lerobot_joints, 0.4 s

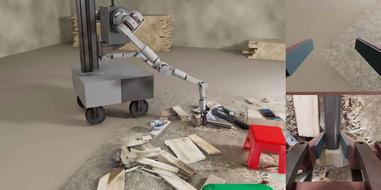R joints 134 -78 -74 -20 -9 56 35, 623 -521 34, 11 -14 -98, -77 -63 0, 32. L joints -80 -89 102 -103 14 46 -17, 646 395 238, 75 1 -66, 0 -100 -2, 78. Torso joints 86. Base. Camera -605 -2114 972, 37 86 -34, 92 -39 0
{"right_j1.pos": 133.7, "right_j2.pos": -77.5, "right_j3.pos": -73.6, "right_j4.pos": -19.6, "right_j5.pos": -9.4, "right_j6.pos": 56.5, "right_j7.pos": 34.9, "right_grip.pos": 41, "left_j1.pos": -80.3, "left_j2.pos": -88.6, "left_j3.pos": 102.2, "left_j4.pos": -102.8, "left_j5.pos": 14.2, "left_j6.pos": 46.1, "left_j7.pos": -16.8, "left_grip.pos": 100, "t1.pos": 86.0, "forward.pos": 0.0, "left.pos": 0.0, "turn_left.pos": 0.0}

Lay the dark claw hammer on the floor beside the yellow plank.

{"right_j1.pos": 131.2, "right_j2.pos": -78.3, "right_j3.pos": -73.4, "right_j4.pos": -28.1, "right_j5.pos": -8.6, "right_j6.pos": 62.4, "right_j7.pos": 34.0, "right_grip.pos": 17, "left_j1.pos": -80.3, "left_j2.pos": -88.6, "left_j3.pos": 102.2, "left_j4.pos": -102.8, "left_j5.pos": 14.2, "left_j6.pos": 46.1, "left_j7.pos": -16.8, "left_grip.pos": 100, "t1.pos": 86.0, "forward.pos": 0.0, "left.pos": 0.0, "turn_left.pos": 0.0}
